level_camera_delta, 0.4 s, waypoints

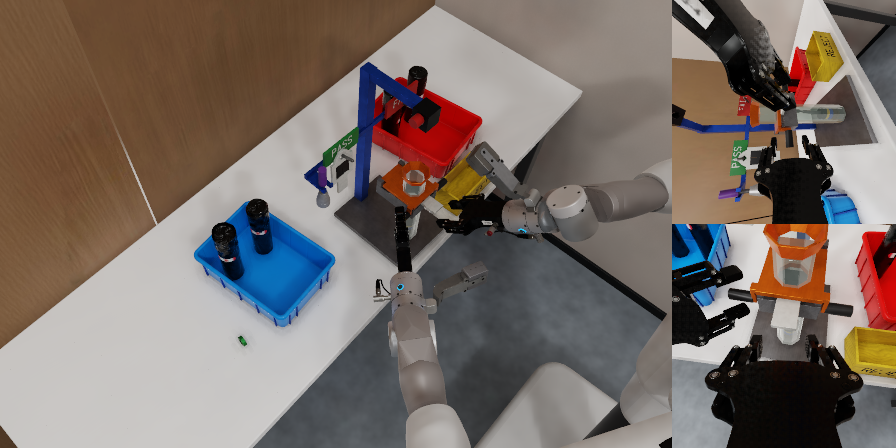R 220 1019 687, -64 64 43, 56 0 83, 44. L 127 1033 679, -1 13 99, 13 98 -13, 48. Camera 1183, 0 84 55, 100 0 0

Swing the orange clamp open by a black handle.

R500500500500500500501 L500499505500500500501
